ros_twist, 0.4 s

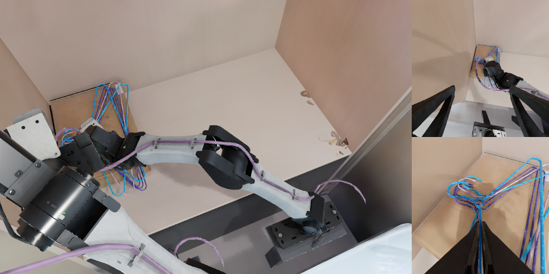R 435 280 119, 67 36 -65, 47 -88 -1, 4. L 218 299 458, 76 11 -64, 15 -99 1, 89. Camera -110 143 945, 47 -19 -86, -37 -93 0

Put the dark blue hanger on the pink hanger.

right_twist: {linear: {x: -0.004, y: 0.001, z: 0.001}, angular: {x: -0.01, y: 0.01, z: 0.00}}
right_gripper: {position: 0.000}
left_twist: {linear: {x: 0.000, y: 0.000, z: 0.000}, angular: {x: 0.00, y: 0.00, z: 0.00}}
left_gripper: {position: 0.090}
